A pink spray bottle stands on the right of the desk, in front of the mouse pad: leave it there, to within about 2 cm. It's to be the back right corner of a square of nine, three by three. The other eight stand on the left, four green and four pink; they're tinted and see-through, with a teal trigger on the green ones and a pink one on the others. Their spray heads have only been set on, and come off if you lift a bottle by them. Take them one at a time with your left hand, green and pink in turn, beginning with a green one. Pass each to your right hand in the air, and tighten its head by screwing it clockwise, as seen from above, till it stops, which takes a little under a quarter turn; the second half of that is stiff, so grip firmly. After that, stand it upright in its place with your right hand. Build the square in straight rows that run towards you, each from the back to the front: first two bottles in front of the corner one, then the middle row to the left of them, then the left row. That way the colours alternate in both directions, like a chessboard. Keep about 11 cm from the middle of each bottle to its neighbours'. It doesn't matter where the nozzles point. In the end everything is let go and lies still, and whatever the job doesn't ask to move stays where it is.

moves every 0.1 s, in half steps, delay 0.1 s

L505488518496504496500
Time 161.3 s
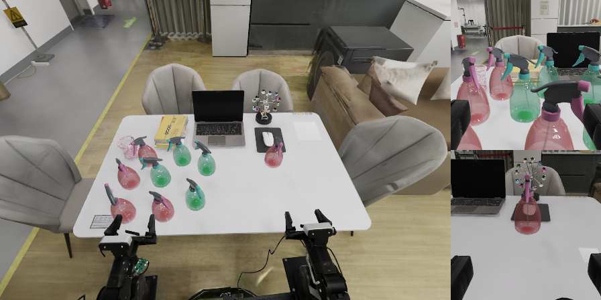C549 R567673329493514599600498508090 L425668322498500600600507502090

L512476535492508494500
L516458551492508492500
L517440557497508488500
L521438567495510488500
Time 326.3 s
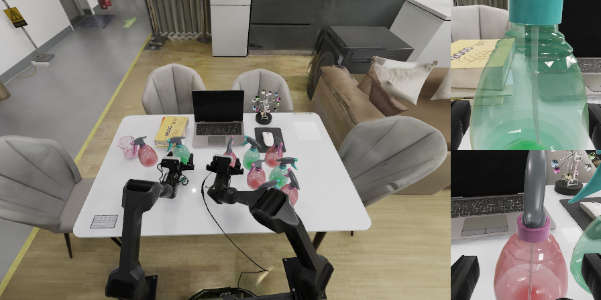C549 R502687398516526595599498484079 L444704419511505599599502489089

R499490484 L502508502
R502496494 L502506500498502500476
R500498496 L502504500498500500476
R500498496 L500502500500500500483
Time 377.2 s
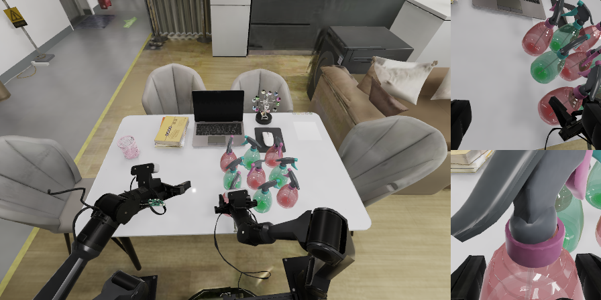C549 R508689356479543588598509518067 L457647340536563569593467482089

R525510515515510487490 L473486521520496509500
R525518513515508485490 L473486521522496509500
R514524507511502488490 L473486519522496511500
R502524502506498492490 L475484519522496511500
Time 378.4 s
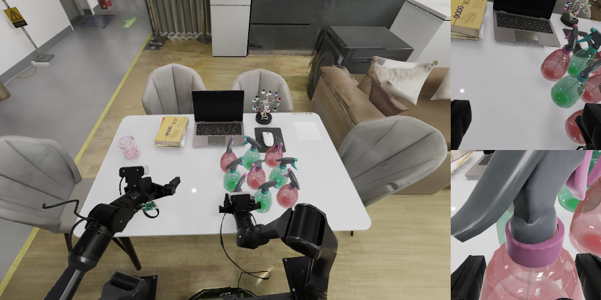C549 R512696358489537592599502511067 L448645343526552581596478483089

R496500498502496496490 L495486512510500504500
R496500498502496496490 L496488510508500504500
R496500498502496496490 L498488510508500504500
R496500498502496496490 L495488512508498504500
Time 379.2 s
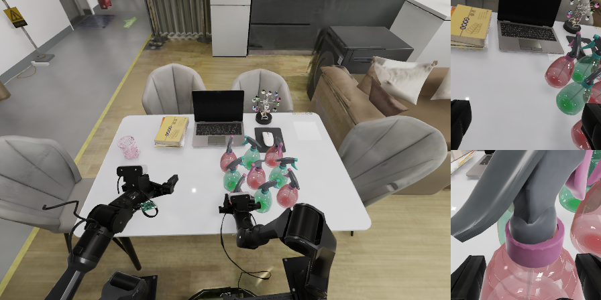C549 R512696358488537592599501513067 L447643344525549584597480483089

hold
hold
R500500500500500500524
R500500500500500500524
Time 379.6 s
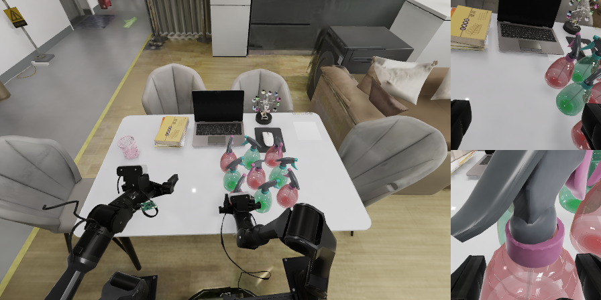C549 R512696358488537592599500513072 L447643345525549584597480483089

R500500500500500500517
hold
hold
hold
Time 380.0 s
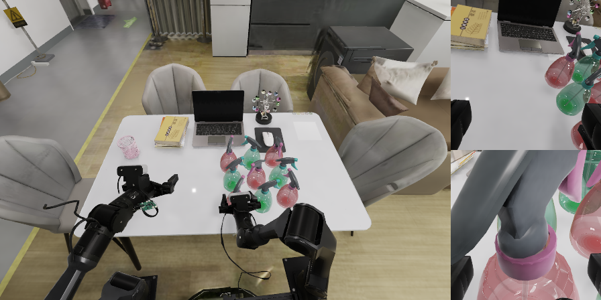C549 R512695358488536592599500513089 L447644345525549584597480483089

hold
R500494494
R502486490
R505466476
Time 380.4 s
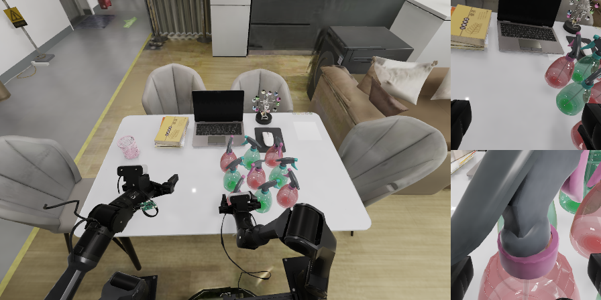C549 R512695358487536592599499514089 L447644345525549584597480483089

R508446464
R510440456
R510440454
R510444454
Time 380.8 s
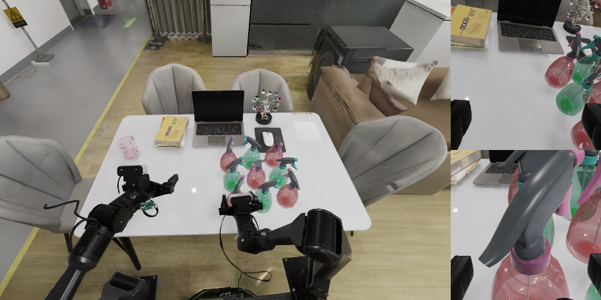C549 R512685351487535593599500514089 L447644345525549584597480483089

R510444456
R508436452
R504426448
R500446466
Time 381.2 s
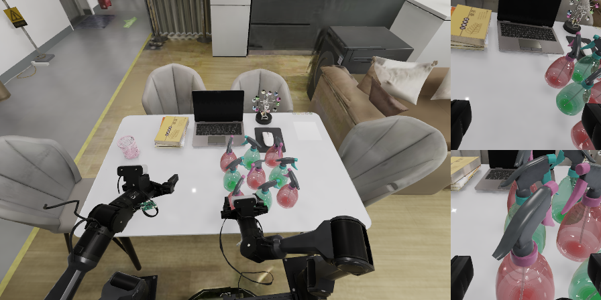C549 R514675343487537592599500514089 L447644345525549584597480483089

R501466486
R504480502504504498500
R502484506506504500500
R500484506506504500500
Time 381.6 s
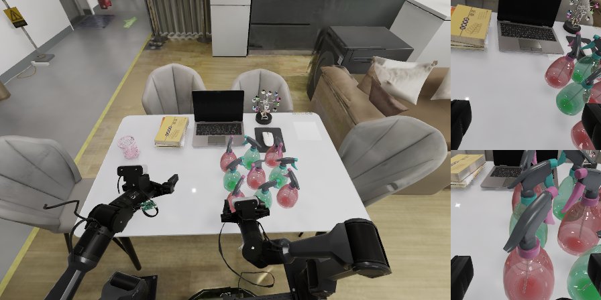C549 R514673340487539591599500514089 L447644345525549584597480483089

R498484506506502500500
R500486506506502500500
R504488506506502498500
R504490504506502498500
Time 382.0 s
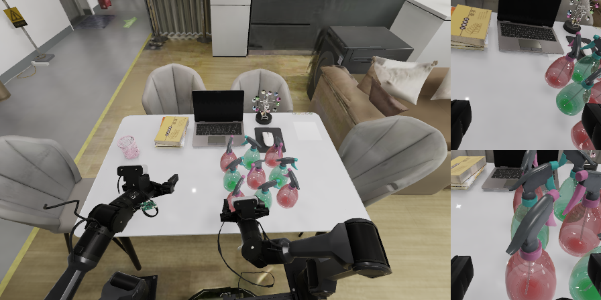C549 R513672341486539591599501514089 L447644345525549584597480483089

R504492504506502498500
R506492504504504498500
R508494504504504498500
R508494504504504498500
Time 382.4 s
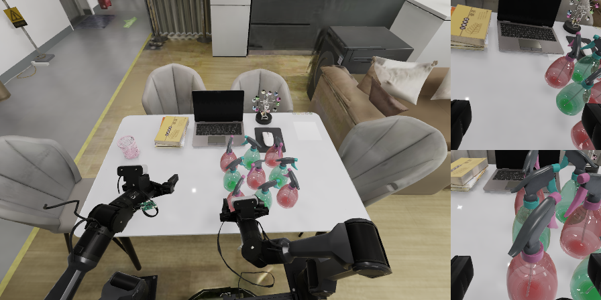C549 R513672341485538591599501515089 L447644345525549584597480483089

R510496504504504498500
R510496504504504498500
R510496502504504498500
R510496502502506498500
R510496504502506498500
R512496505504506498500
R510494504504506498500
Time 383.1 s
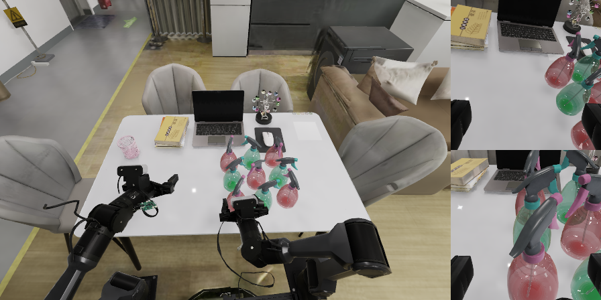C549 R513672341485538591599501515089 L447643345525549584597480483089

R510494502504506500500
R512494505504506500500
R512492505504506500500
R512492505504506500500
R512492505504504498500
R512492505504506500500
R510494504504504500500
R510492502504504500500
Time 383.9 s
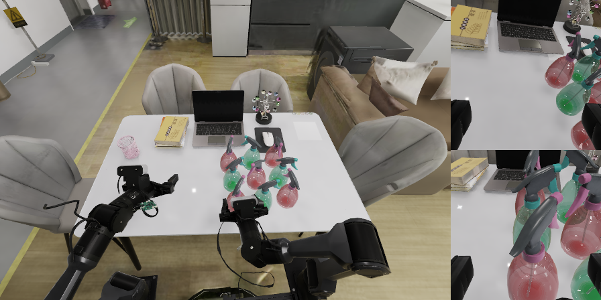C549 R513672341485538591599501515089 L447643345525549584597480483089

done
